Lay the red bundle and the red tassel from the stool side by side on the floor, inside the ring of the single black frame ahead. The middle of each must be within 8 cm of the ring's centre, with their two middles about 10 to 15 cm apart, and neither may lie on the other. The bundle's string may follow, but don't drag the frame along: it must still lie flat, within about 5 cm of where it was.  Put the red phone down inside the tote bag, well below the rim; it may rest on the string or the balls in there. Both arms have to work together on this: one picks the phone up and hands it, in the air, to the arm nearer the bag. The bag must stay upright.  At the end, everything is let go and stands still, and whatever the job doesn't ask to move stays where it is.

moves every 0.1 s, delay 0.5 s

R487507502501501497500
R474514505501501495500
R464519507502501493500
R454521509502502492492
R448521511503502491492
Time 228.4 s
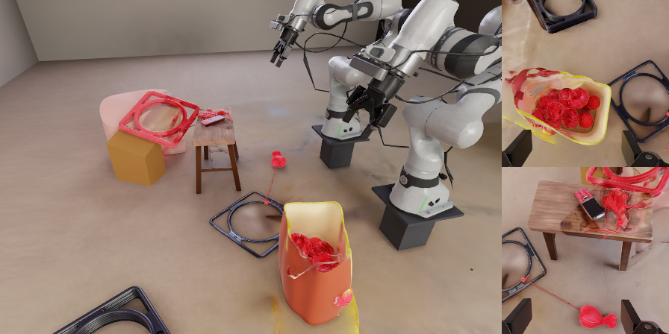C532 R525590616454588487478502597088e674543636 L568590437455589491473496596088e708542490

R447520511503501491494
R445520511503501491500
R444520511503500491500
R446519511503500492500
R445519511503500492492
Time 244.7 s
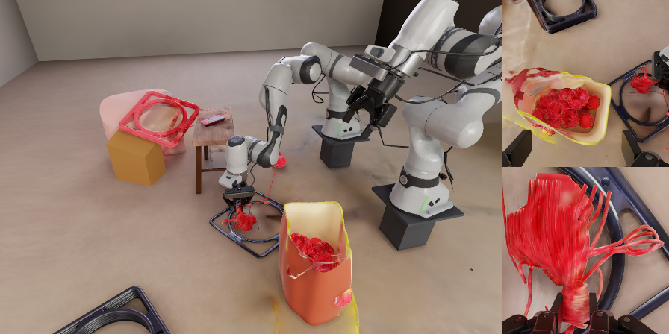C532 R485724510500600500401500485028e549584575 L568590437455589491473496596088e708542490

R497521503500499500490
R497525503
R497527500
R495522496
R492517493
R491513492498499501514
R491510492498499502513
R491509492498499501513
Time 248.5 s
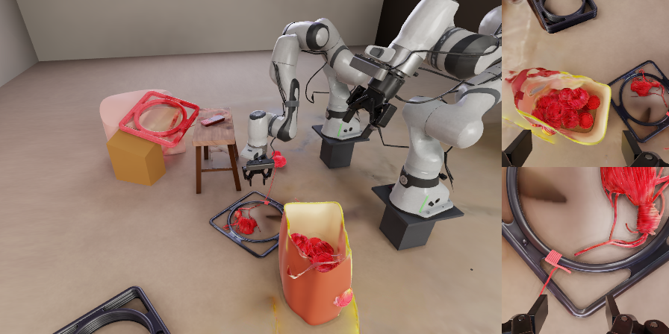C532 R507709540500600499401500484061e555551589 L568590437455589491473496596088e708542490

R527482552
R528483556
R525484549
R525484550501502500500
R525484551
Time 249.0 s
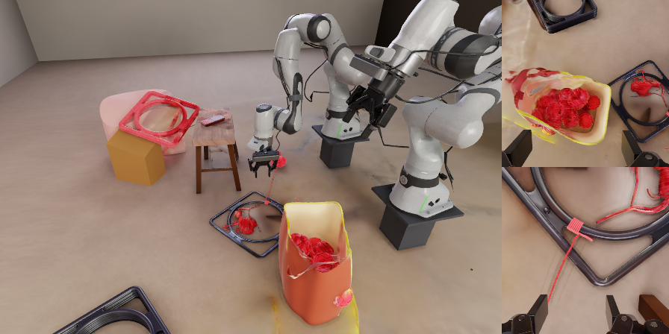C532 R513707554500600499401500487061e558545594 L568590437455589491473496596088e708542490

R526484555
R524484548
R524484549
R524484550
R524485554500502500500
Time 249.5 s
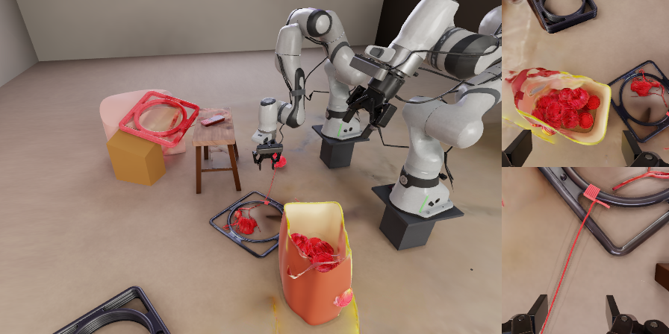C532 R518705568500600500401500488061e560540600 L568590437455589491473496596088e708542490

R522486546
R523486547
R523486548
R524485552
R522486544
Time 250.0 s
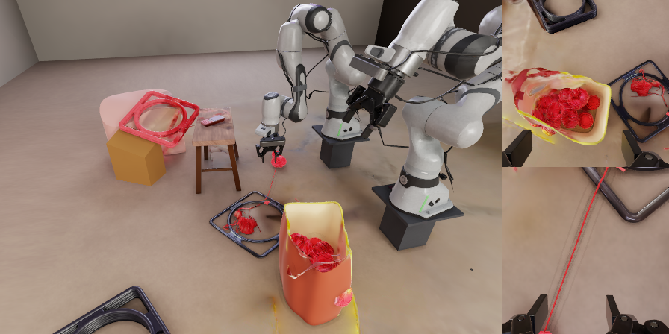C532 R523704583500600500401500488061e561537606 L568590437455589491473496596088e708542490

R523486544500502500505
R523486545500502500505
R525486549
R523486541
R523487542
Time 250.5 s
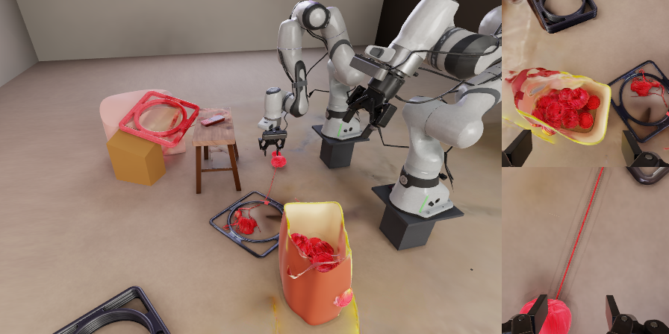C532 R526703599500600500401500489061e562534613 L568590437455589491473496596088e708542490

R524487542500502500500
R524488546
R523489537
R522497536
R522505533499502501500
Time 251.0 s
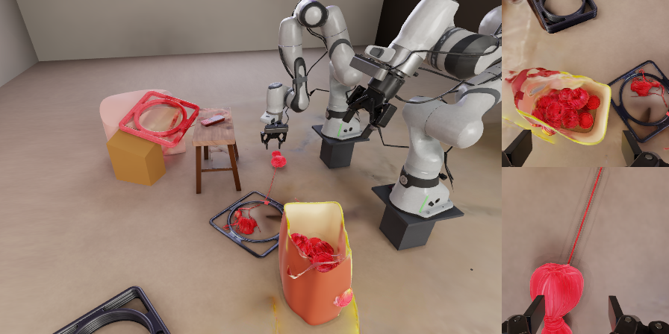C532 R530702614500600501401500490066e563533621 L568590437455589491473496596088e708542490

R522511531
R521513525
R518517515
R514518507
R510518502
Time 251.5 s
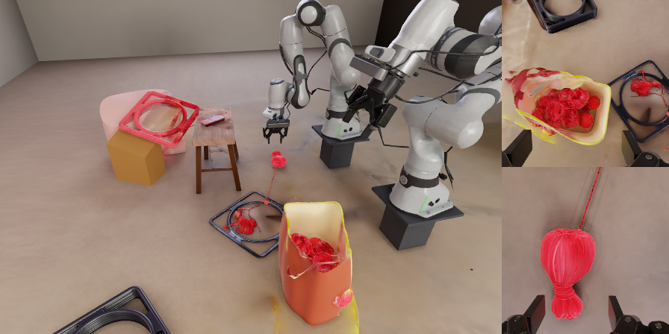C532 R533701629500600502400500491066e564532627 L568590437455589491473496596088e708542490

R508517502
R507515502
R507512502
R507510502
R507509503
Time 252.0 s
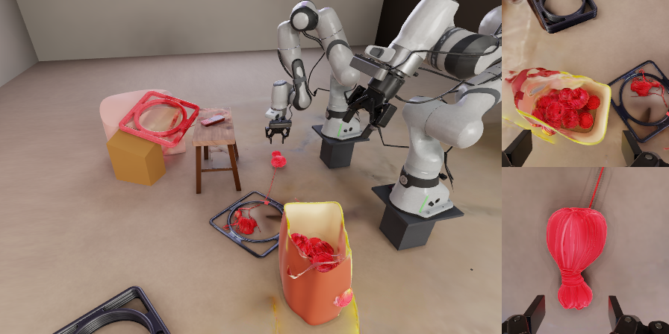C532 R536706636499600501400499491066e558537630 L568590437455589491473496596088e708542490

R506509503500503499500
R506506503500503499500
R506503503500503500500e496505495
R506500502500503500500e498502495
R507498501500504500500
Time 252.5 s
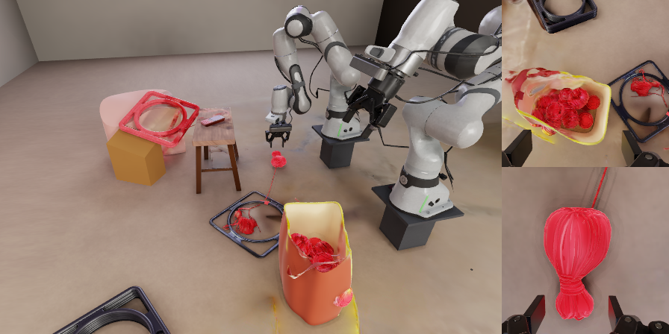C532 R537712636499600500401499490066e552543629 L568590437455589491473496596088e708542490

R507498500500504499500
R507497499500504499500
R506497499500503500500
R506497500
R506497499
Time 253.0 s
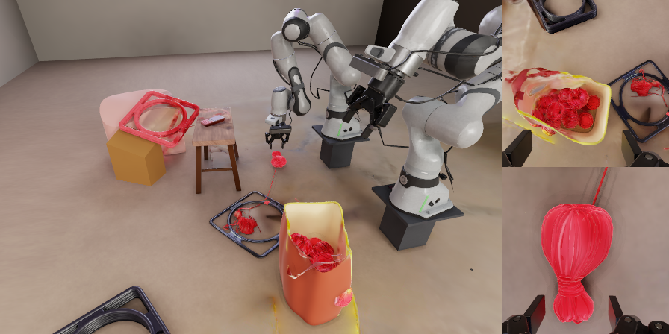C532 R537715637500600500401500489066e550546628 L568590437455589491473496596088e708542490

R505498498
R503498499
hold
hold
hold
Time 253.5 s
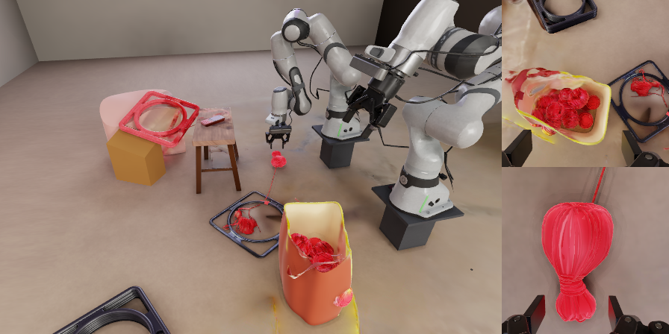C532 R537714637500600501400500492066e550546628 L568590437455589491473496596088e708542490

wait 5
R500513500
R501528500
R502542501
R502554502
R501553503
R499547502
R497536501
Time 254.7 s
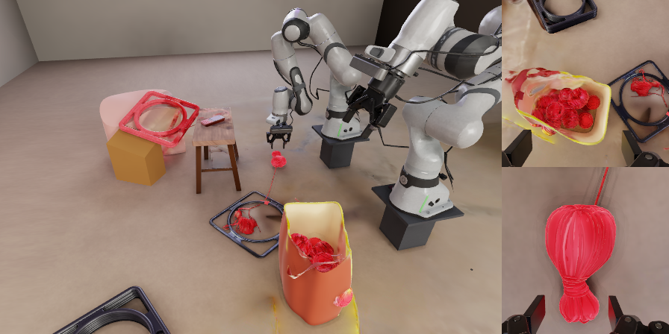C532 R538714636499600500400499492066e549547627 L568590437455589491473496596088e708542490

R496527500
R496519499501500500460
R496514499501501500460e494513501
R497512498500501500460e496510502
R498511497500500500460
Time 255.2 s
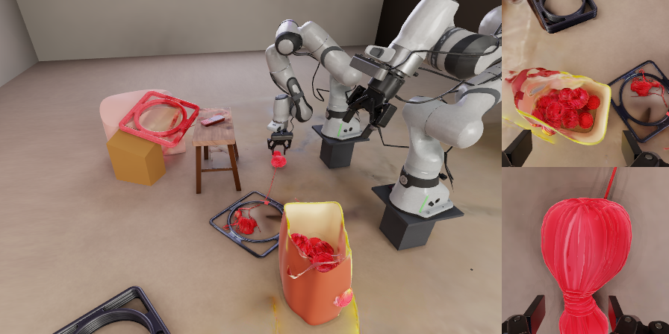C532 R540726637500600500400500492066e541559625 L568590437455589491473496596088e708542490

R499511498500499499460
R499510500500499499464
R499509500500499499464
R499508500500499500464
R499507500
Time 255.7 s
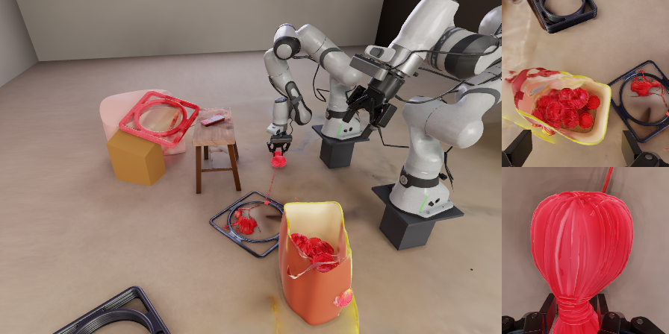C532 R539729637499600500400500493040e539563624 L568590437455589491473496596088e708542490

R499507500
R499507500
R499507500
R497488488
R494468476
